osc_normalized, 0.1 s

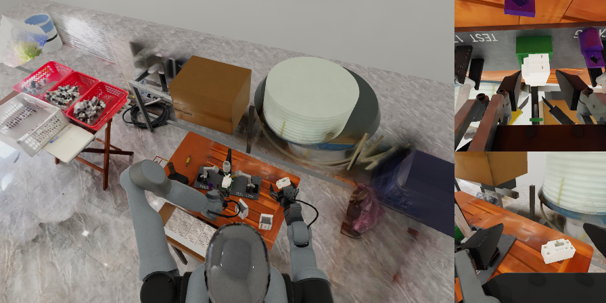R 542 -217 144, 95 14 -26, 15 -99 1, 98. L 547 66 79, 69 -14 -71, 21 98 1, 47. Camera -110 4 1338, 57 3 -82, 3 -100 -2

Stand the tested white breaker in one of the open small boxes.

[0.000, 0.000, 0.000, 0.000, 0.000, 0.000, -1.00, 0.004, -0.005, -0.010, 0.000, 0.000, 0.000, 0.03]
